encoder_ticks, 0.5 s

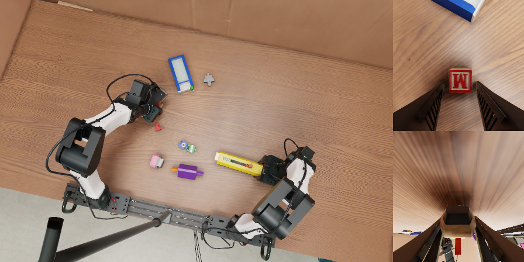R joints -29 103 50 -53 -26 63, 231 -295 23, 5 48 -88, -100 10 -1, 50. L joints -11 109 57 -16 8 18, 389 150 16, 35 -21 -91, -51 -86 0, 54. Camera 55 -100 1172, 23 5 -97, 21 -98 0
1717,3220,2622,1449,1747,2764,50,1924,3287,2700,1870,2134,2254,54

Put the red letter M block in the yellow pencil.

1721,3218,2618,1451,1745,2771,43,1921,3289,2704,1873,2133,2253,54
